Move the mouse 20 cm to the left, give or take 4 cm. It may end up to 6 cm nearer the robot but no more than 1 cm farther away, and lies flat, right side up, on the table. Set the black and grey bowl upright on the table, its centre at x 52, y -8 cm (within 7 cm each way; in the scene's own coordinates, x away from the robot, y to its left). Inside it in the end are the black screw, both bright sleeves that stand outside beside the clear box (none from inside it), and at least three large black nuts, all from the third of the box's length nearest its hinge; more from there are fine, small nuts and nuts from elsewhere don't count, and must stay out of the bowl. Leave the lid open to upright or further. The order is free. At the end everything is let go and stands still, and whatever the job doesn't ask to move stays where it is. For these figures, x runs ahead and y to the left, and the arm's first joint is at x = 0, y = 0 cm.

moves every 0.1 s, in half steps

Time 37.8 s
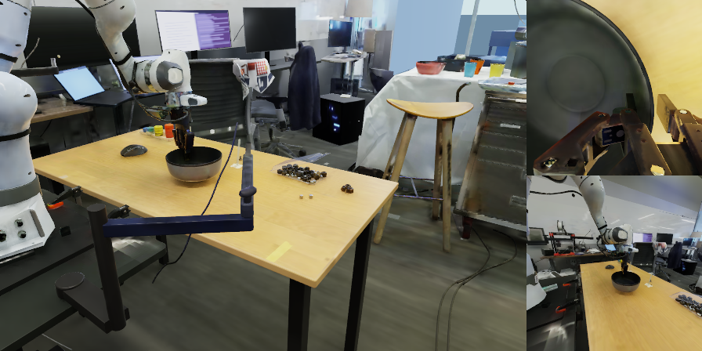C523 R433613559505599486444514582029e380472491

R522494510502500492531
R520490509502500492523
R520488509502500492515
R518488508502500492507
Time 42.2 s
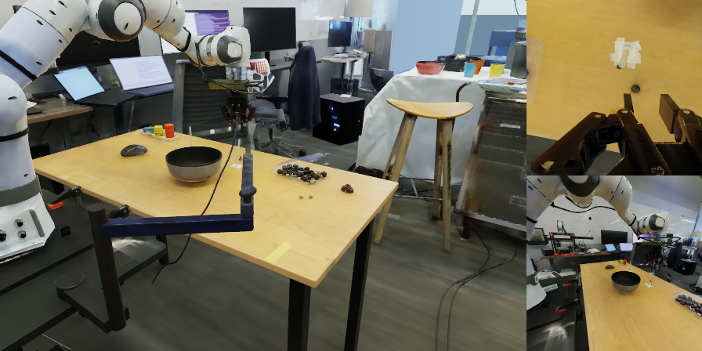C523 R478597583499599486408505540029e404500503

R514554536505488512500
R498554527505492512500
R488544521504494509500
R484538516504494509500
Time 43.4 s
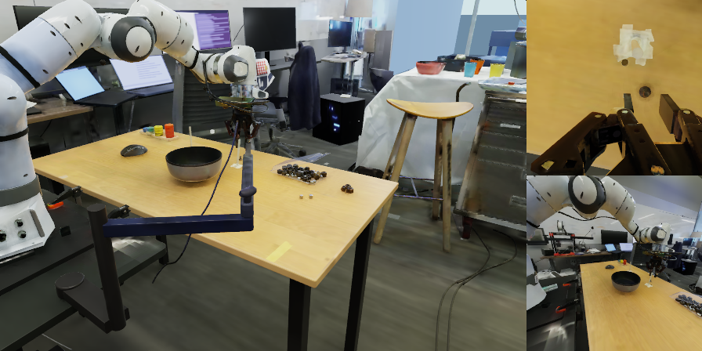C523 R480611584497599485408503538029e407511506

R484514511505494508500
R485508510505494508500
R484504511505494508500
R484502511506494506500
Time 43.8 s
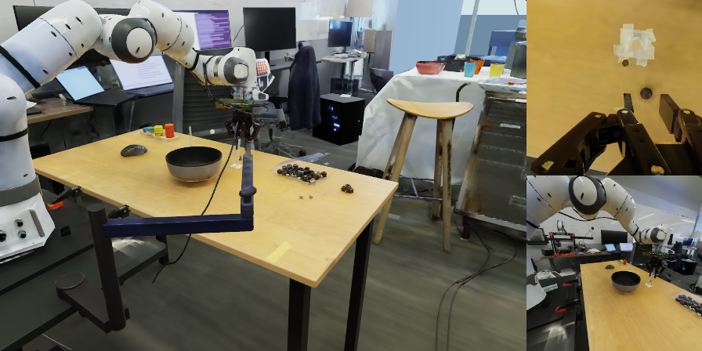C523 R480613584497599485408503538029e408512506

R484502511506494506500
R483502513505494508500
R482502510505494508500
R482502510505494508500
R482502510505494508500
R482502510505494508500
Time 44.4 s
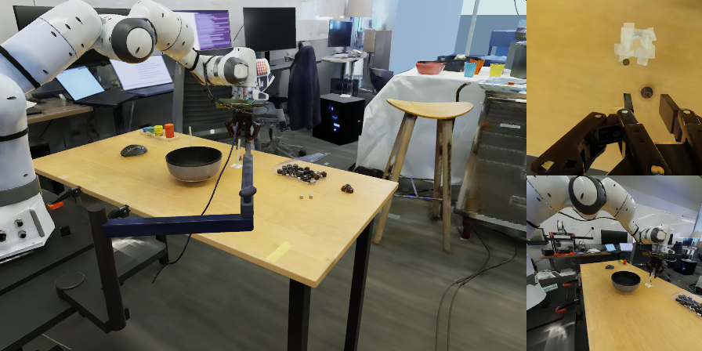C523 R481613584497599485408503538029e408512506

R482502510505494508500
R483502509503496506500
R487502506
R492502502
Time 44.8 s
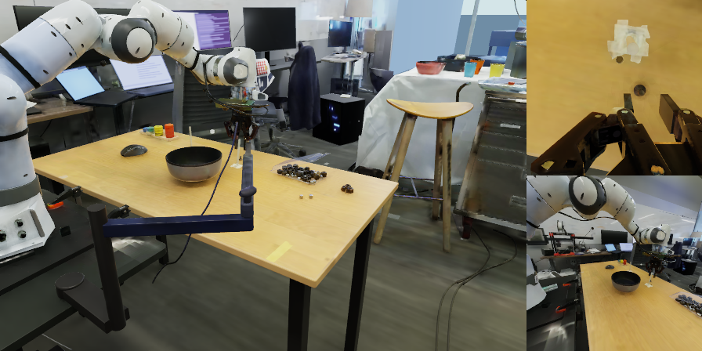C523 R479613586495599487407500536029e408512506

R495502501
R496500500
R496500500
R496500500
R496500500
R496500500
R496500500
hold
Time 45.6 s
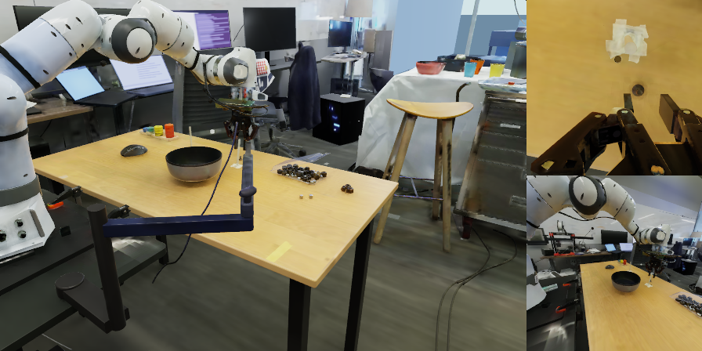C523 R479613586495599487407500536029e408512506

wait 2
R499512497
R499524497
R501524498
R503528499
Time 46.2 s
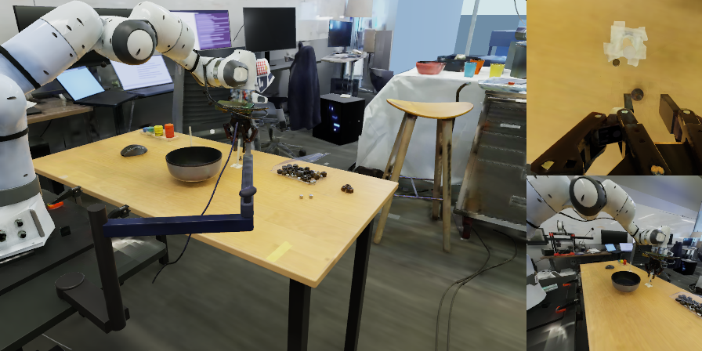C523 R478615585494599486407499536029e408513507

R504526500
R507524504
R509520505
R510520506
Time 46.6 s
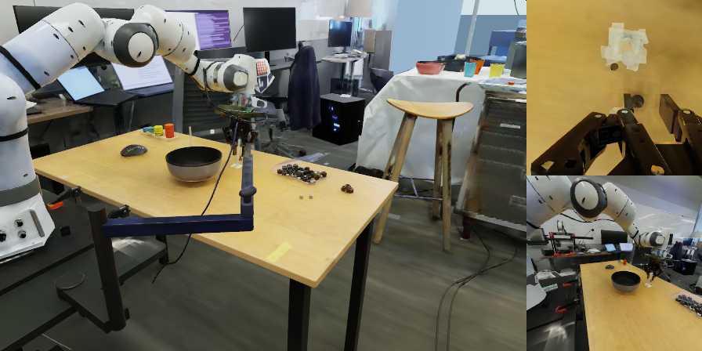C523 R477619585493599486407499536029e408515507

R511520504
R511520504
R511516504
R511510504
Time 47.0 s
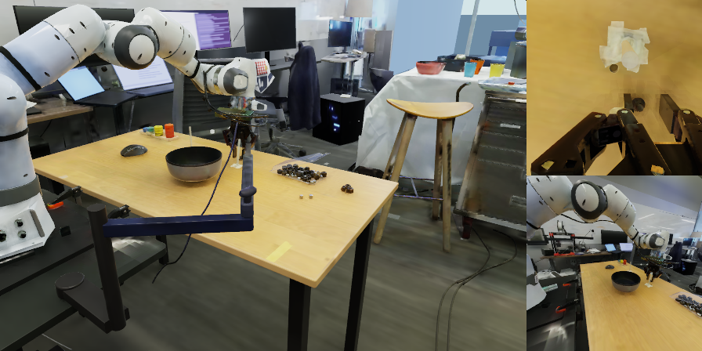C523 R477621585493599486407498536029e408516507

R511506504
R511502504503500495471
R511500504503500495471
R511500504502500497473
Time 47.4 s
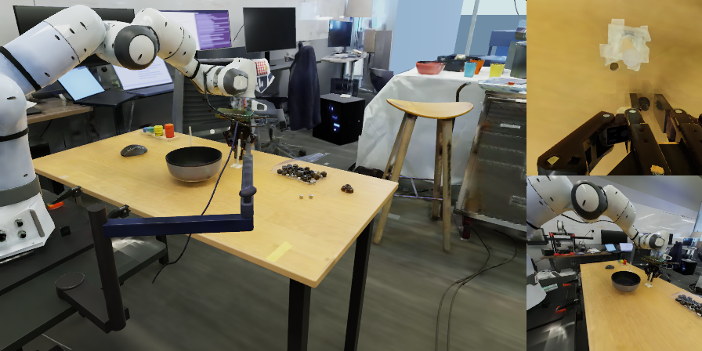C523 R477622585493599486407499536015e408516507

R511502502502500497482
R509502501502500497489
R509502501502500497489
R509502501502500497489
R509502501
R509502501
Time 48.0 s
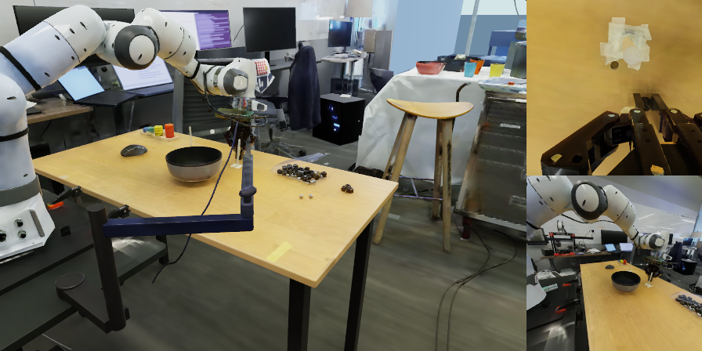C523 R478622585494599487407499536011e408516507

R507502500
R506502497
R504502498
R502502497
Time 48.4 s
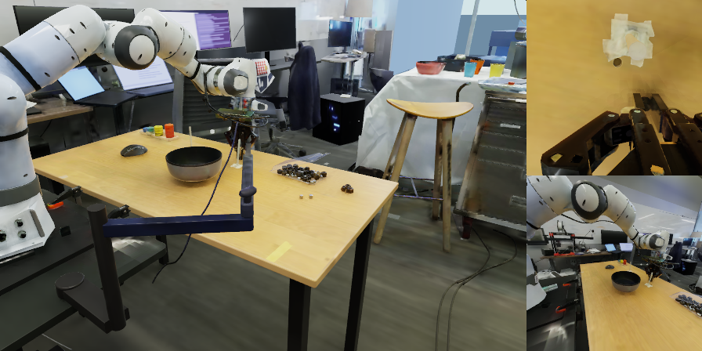C523 R478622586494599488407499536011e408515507

R500502496
R500502496
R500502496
R500502496
R500502496
R500502496
R503474499
R503446502
R501400505501500498490
R496358507
R480354491500502500490
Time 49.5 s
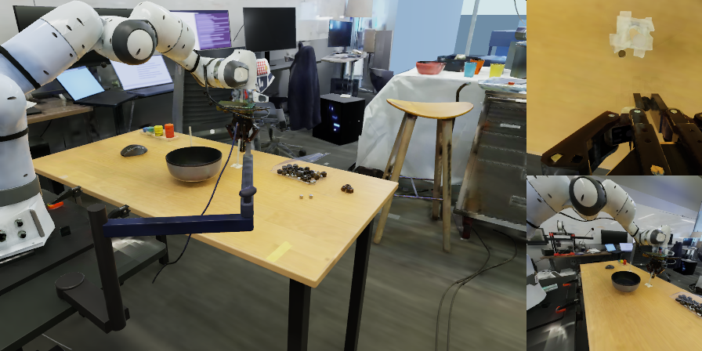C523 R481612587497599490407501536011e407511506

R462368473500506500490
R445406456502510501490
R432438441501516503490
R425464435503520502490
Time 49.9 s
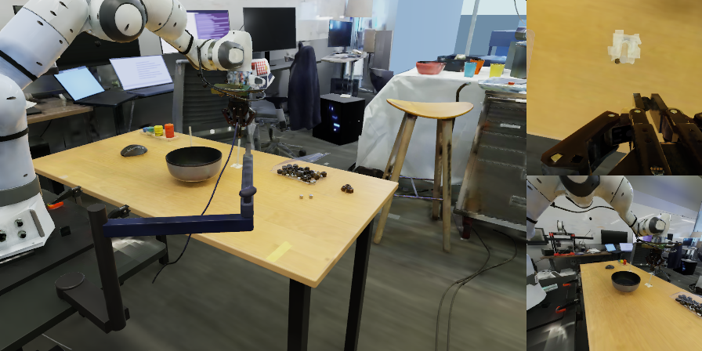C523 R477599583498600491408502539011e404498501

R422476431503522502490
R416480425504524500490
R414480421504524500490
R412478418505524499490
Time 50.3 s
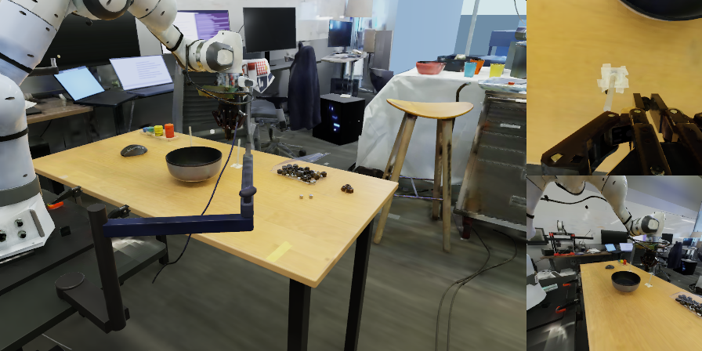C523 R468599573497600493412501547011e398486494

R410476417505524499490
R428476437505520499490
R428474437505520499490
R430476438506520497490
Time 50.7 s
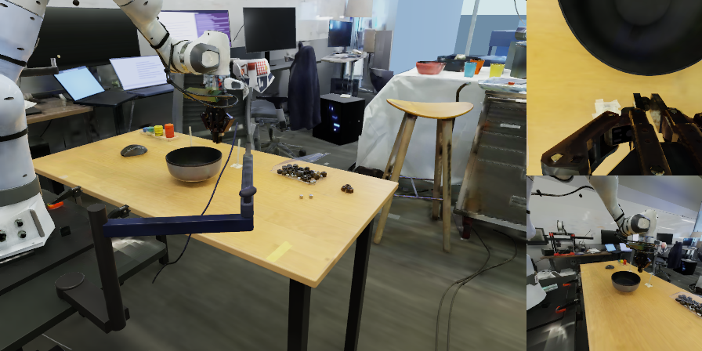C523 R459599563497600495416501554011e392476487

R438478447506518497490
R434480442506520497490
R432480439506522497490
R439480446506520497490
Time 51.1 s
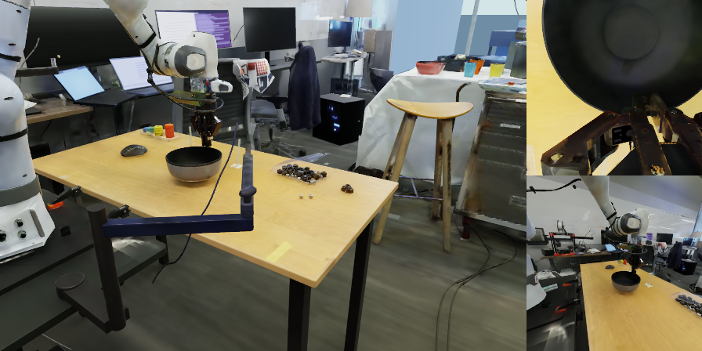C523 R451599554498600497421501561011e386469481

R438494445506520497490
R439506446506520497490
R449508456505518499490
R464530474504512498490
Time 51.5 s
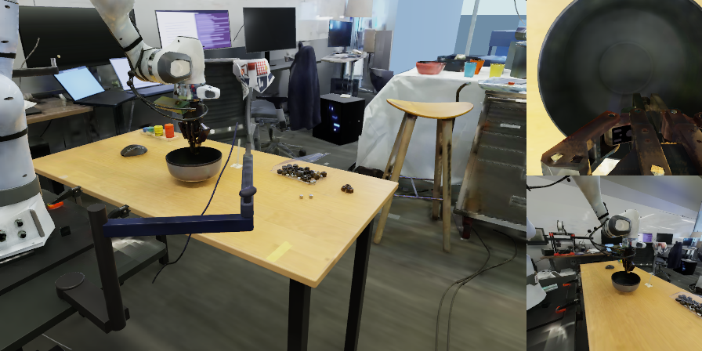C523 R443603545499600499425500566011e381465477

R480540491503508499490
R489542503503506499490
R498544511
R504544516
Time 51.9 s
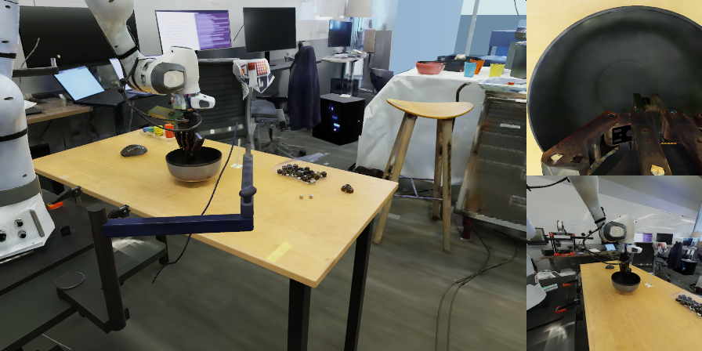C523 R440609542500600500426500567011e382466477

R507540520
R508534521
R510522522
R510516522
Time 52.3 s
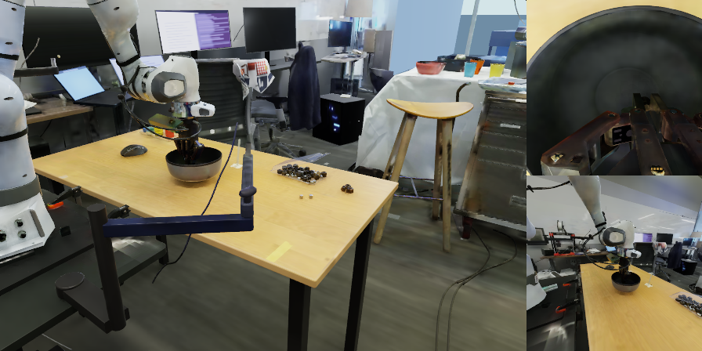C523 R440615542499600500426499568011e385468480

R510512522
R511514525
R511516525
R512518523
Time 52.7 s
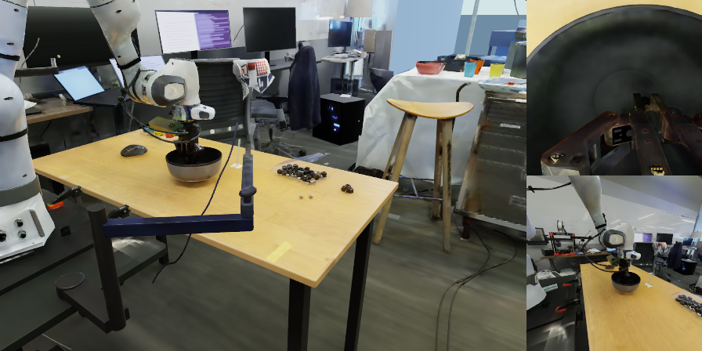C523 R440617542499600501427499568011e386469481

R512516523
R512510523498504499521
R511504525498502499522
R513498526499502497521
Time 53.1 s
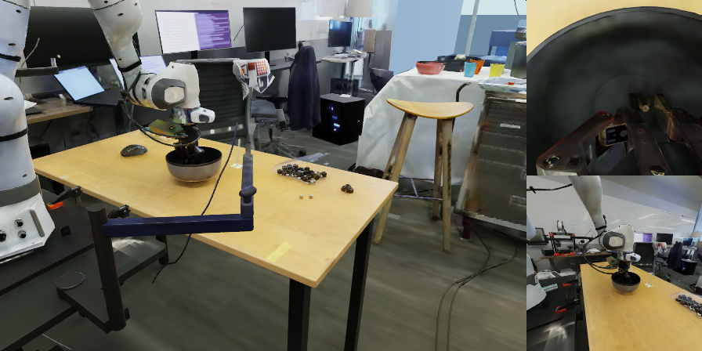C523 R440619541499600500427499568023e387470481

R514496527499502497513
R513496526
R513496526
R513496526
R513496526
R513496526
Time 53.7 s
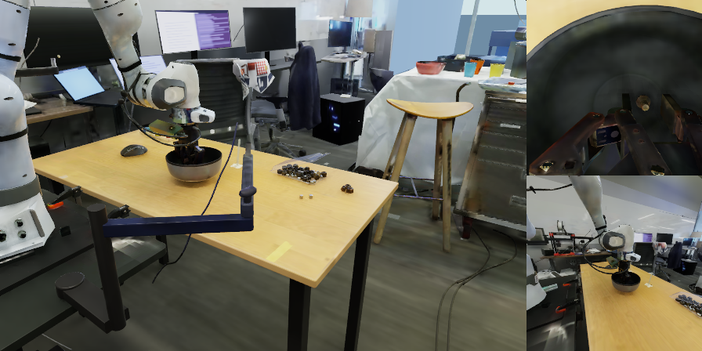C523 R440619541499600501427499569032e387470482

R513496526
R509498524
R506500517
R501504510
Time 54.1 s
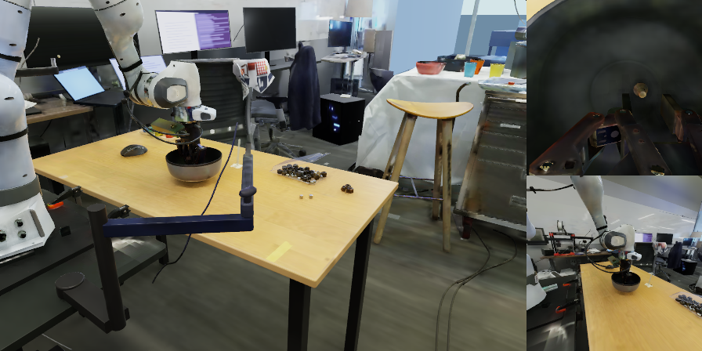C523 R441618544501600501428500569032e387470482

R501502503
hold
hold
hold
hold
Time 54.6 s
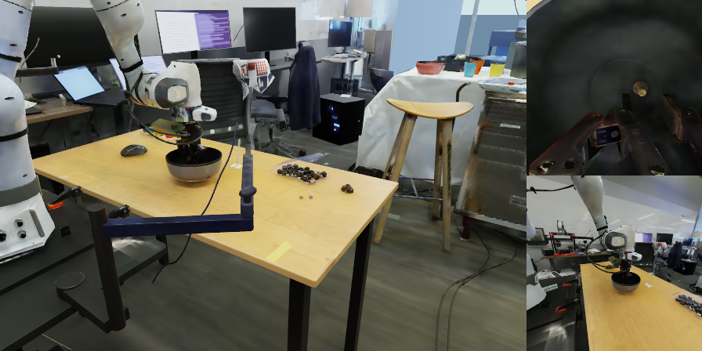C523 R442619545501600501428500569032e387471483

R498472499
R498446499
R498402499
R498364496
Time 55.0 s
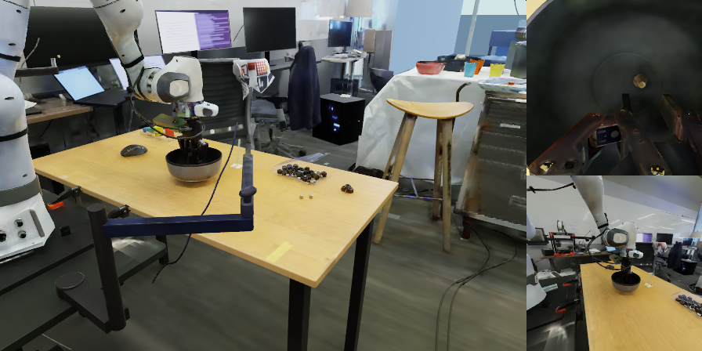C523 R443613545500600499428501569032e385469481

R523354481502504501500
R547360467502506501500
R569406455503510502500
R581452450503510502500
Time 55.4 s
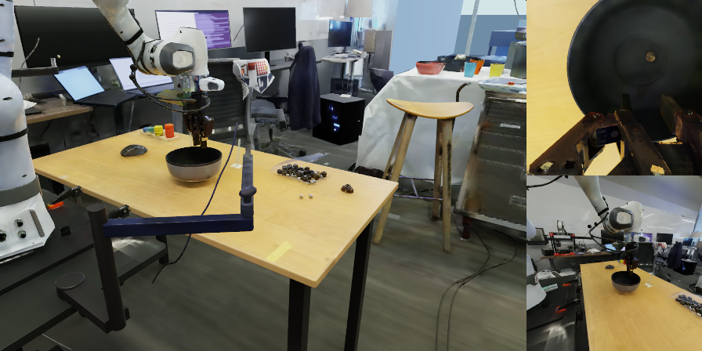C523 R451595542502600499431503572032e380464473

R584490452504508505500
R555506470503504506500
R558514476503504506500
R562516481505504508500
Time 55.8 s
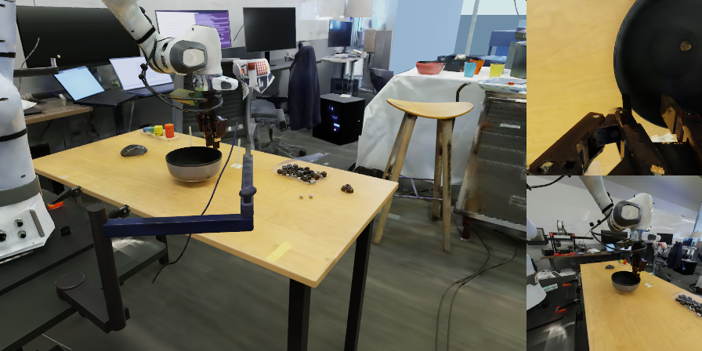C523 R461594535502600498434503575032e383465473

R576516478506506506500
R560512482506504506500
R566512479504504505500
R568512480506504506500
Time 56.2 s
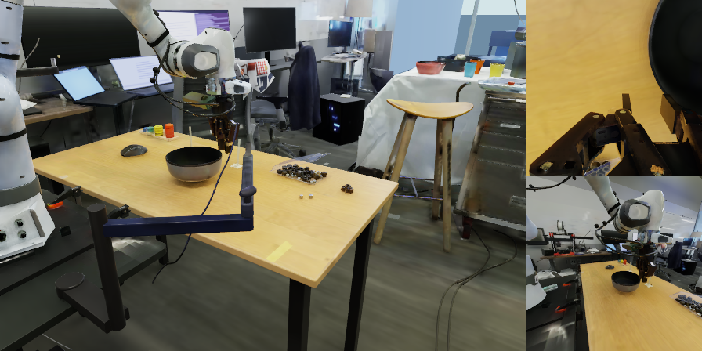C523 R471596531502600498438503578032e388467474

R579512477506506506500
R561512483506504506500
R567514481506504506500
R569514481506504506500
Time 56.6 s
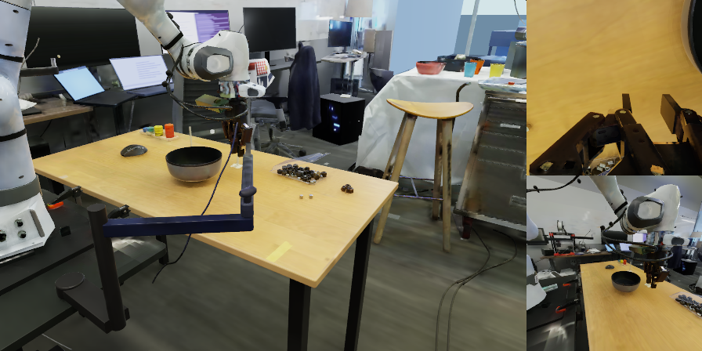C523 R481597526502600498441503581032e393470475

R581514476506506506500
R563510484506504506500
R568512482507504504500
R571514482507504504500
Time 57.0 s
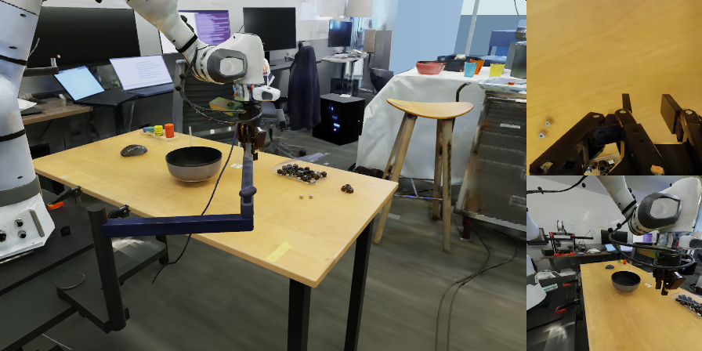C523 R492599522502600497445503583032e399474476

R580514478507506504500
R563512484507504504500
R568514482507504504500
R573514483507504504500
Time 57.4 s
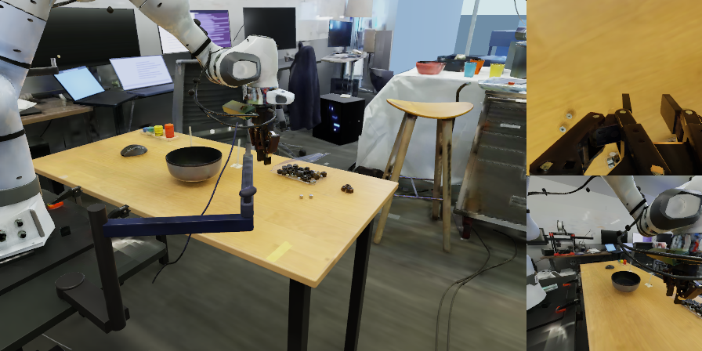C523 R502600518502600497448504586032e404479476

R582514479507506504500
R591514475507506504500
R597516474509506505500
R583516482509504505500
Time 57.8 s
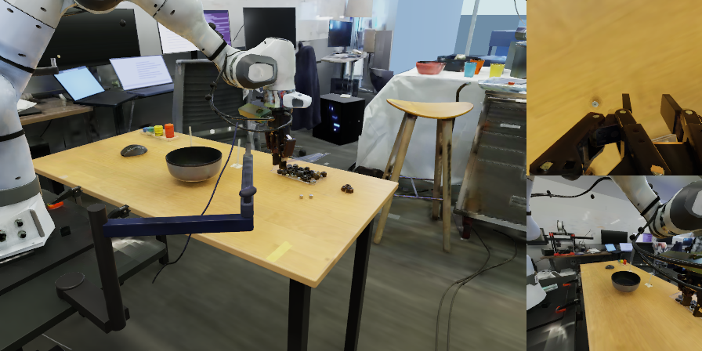C523 R514601512502600496453504588032e411485476

R583518482509506505500
R586518481507506504500
R587522482508506502500
R585524483508506502500
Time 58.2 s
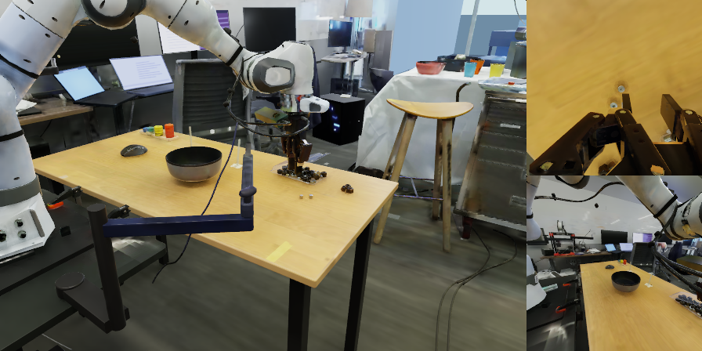C523 R525603507501600496457504590032e418493476

R565522492510504503500
R553528497510502503500
R544530500510500503500
R538530502510500503500
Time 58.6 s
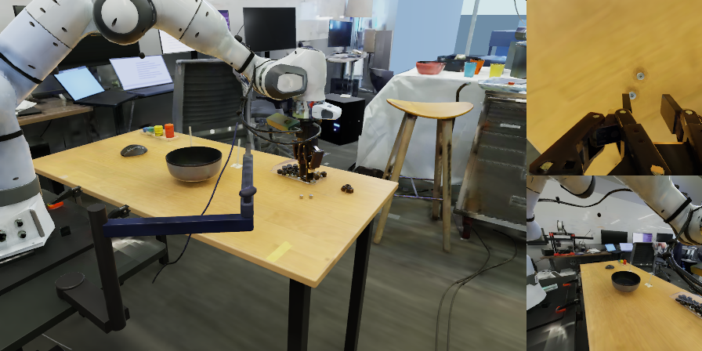C523 R532607505501600496460504592032e423501475

R528522503510498503500
R520520505510498503500
R515518506511498502500
R509518508511496502500
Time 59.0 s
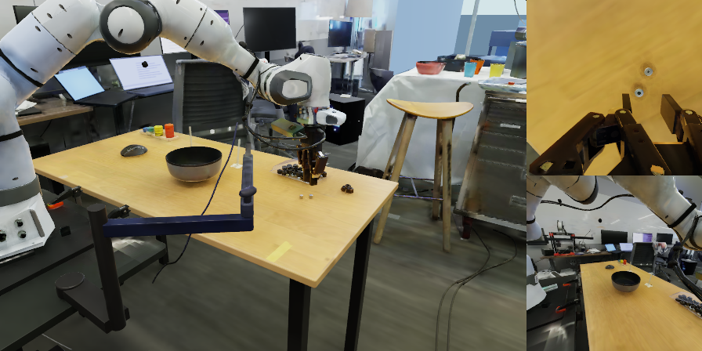C523 R534611504500600496461504592032e425505475

R509520508511496502500
R509520508509496501500
R509522508509496501500
R510518506509496501500
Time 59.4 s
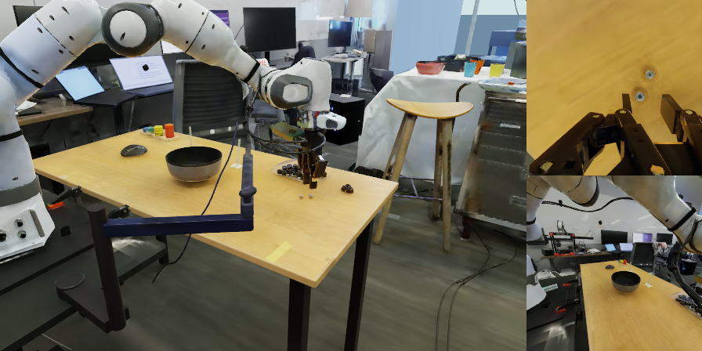C523 R534613504500600495460504592032e426507476

R510512506510496499500
R512506507510496499500
R510502506510496499500
R510500506510496499500
R510500506510496499500
R510502506512496500500
R509502505512496500500
R508502507512496500500
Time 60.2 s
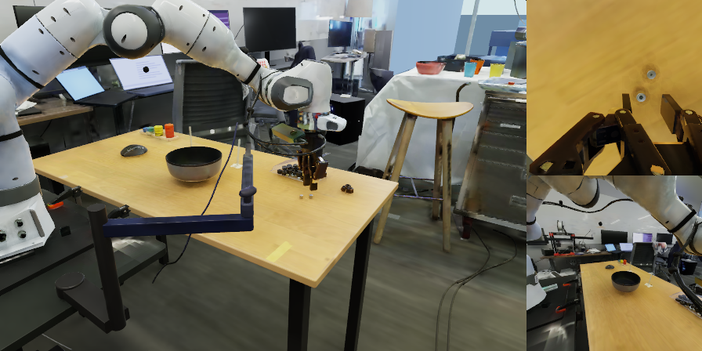C523 R535614504500600495460504592032e426508476

R508502507512496500500
R507502509512496500500
R508502510512496500500
R508502510512496500500
R508502510512496500500
R507502509512496500500
R507502509512496500500
R508502507509498501500
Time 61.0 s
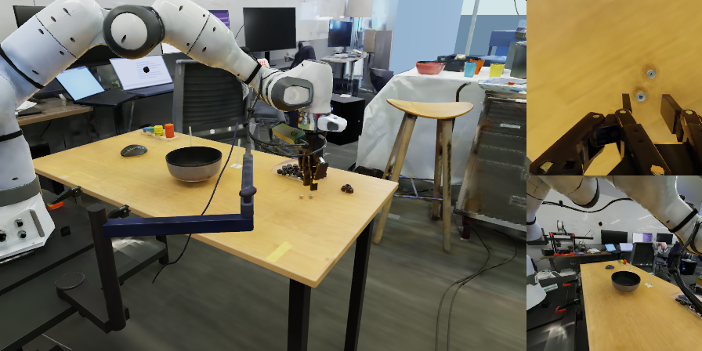C523 R535614504499600497460503592032e426508475

R508502507507498500500
R507502509507498500500
R505502508507498500500
R504502509507498500500
R502502508507498500500
R502502508507498500500
R502502508507498500500
R503502506507498500500
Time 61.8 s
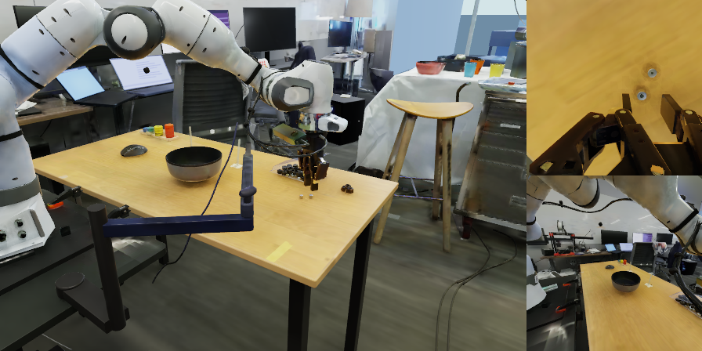C523 R535614504499600497460502592032e426508475

R502502508507498500500
R503500506505498499500
R504500505
R504500505
R502502504
R502502504
R506514506
R509526505
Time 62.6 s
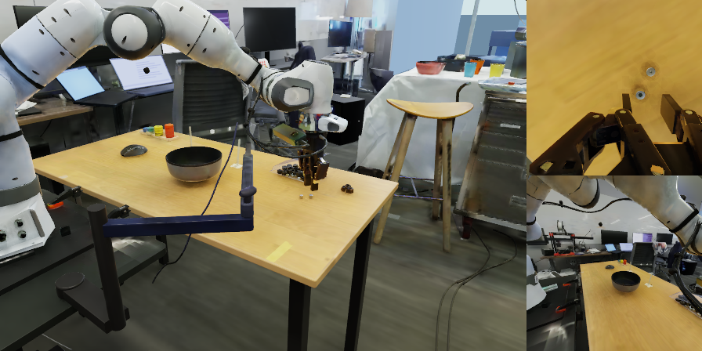C523 R535615505500600498460502592032e426509475

R509526505
R510528506
R510526506
R510524506
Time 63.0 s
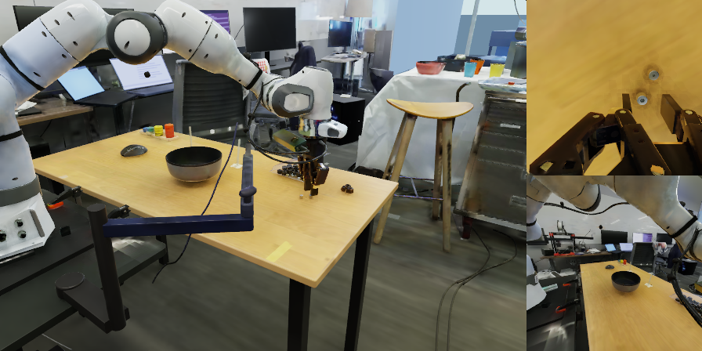C523 R535619505499600498460502592032e427511476

R510520506
R509518505
R509518505
R509518505
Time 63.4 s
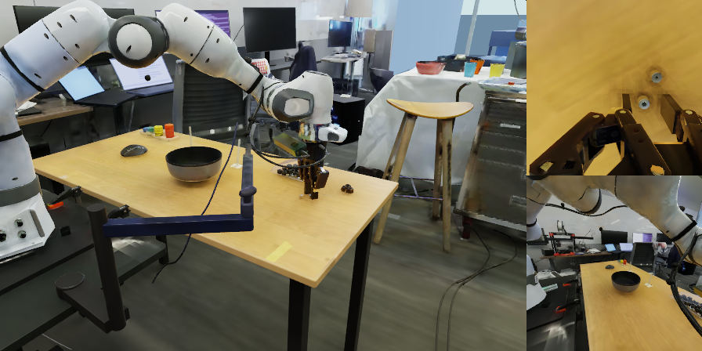C523 R536622505499600498460502592032e428513476

R509514505
R507510504
R507506504
R507506504504498500468
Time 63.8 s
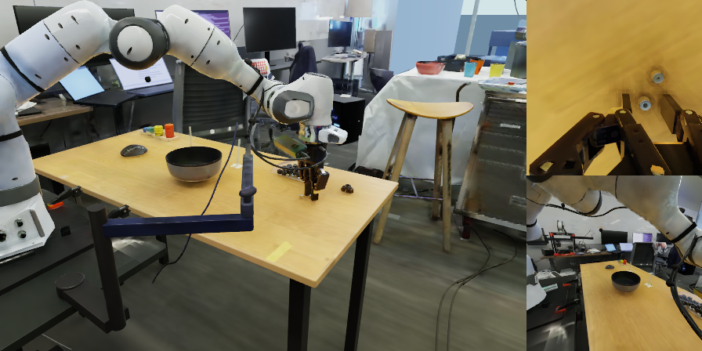C523 R536622505500600498460502592031e428514476

R506506506504498500468
R505506503504498500471
R503508502504498500479
R503508499504498500488
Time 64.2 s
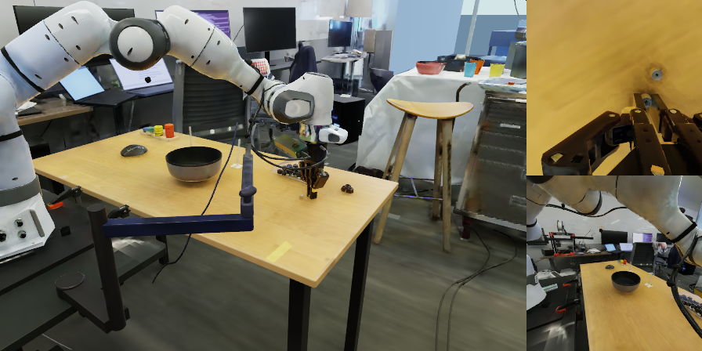C523 R536622505500600498460502592010e428514476

R502508501504498500490
R502508501504498500490
R502508501504498500490
R502508501
R502508501
R502508501
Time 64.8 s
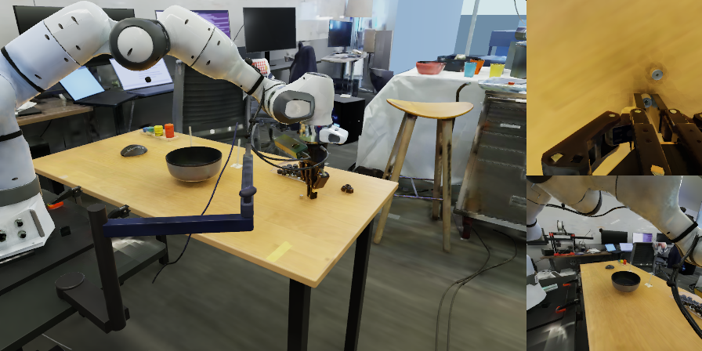C523 R536622505500600499459501591010e428514475

R502508501
R502508501
R500508500
R500508500
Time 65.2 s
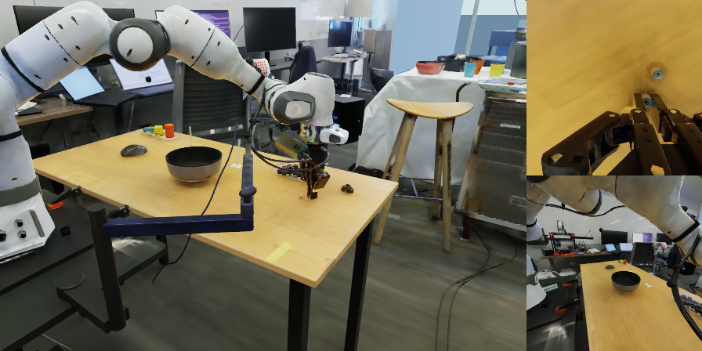C523 R537622505500600500459500591010e428514475

R500508500
R500508500
R500508500
R500508500
R500508500
R499480502
R497452501
R488430505
R477408507
R454404510
R431408510
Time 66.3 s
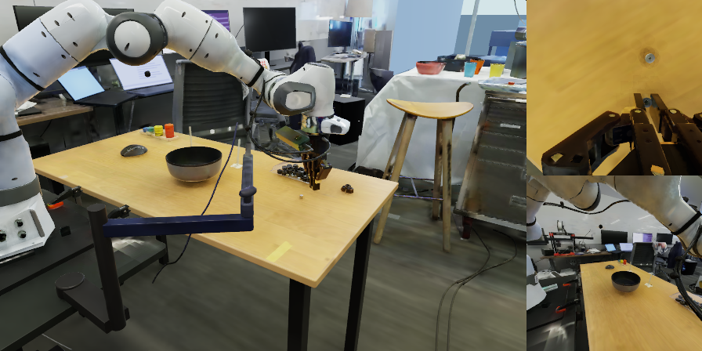C523 R538615507502600502459499591010e427510475

R408424511496502507490
R395438512494502506490
R384450515495502504490
R380456515495504501490
